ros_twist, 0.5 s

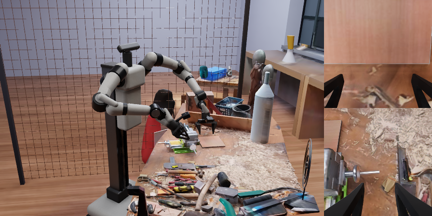R 523 -93 156, 58 47 -67, 64 -77 0, 40. L 473 266 29, 23 -27 -93, -74 -67 1, 89. Base. Camera 1248 -1403 869, -53 78 -34, 83 56 0

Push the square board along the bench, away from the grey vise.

right_twist: {linear: {x: 0.000, y: 0.000, z: 0.000}, angular: {x: 0.00, y: 0.00, z: 0.00}}
right_gripper: {position: 0.041}
left_twist: {linear: {x: 0.001, y: -0.003, z: -0.026}, angular: {x: 0.00, y: 0.00, z: 0.00}}
left_gripper: {position: 0.090}
cmd_vel: {linear: {x: 0.000, y: 0.000}, angular: {z: 0.000}}
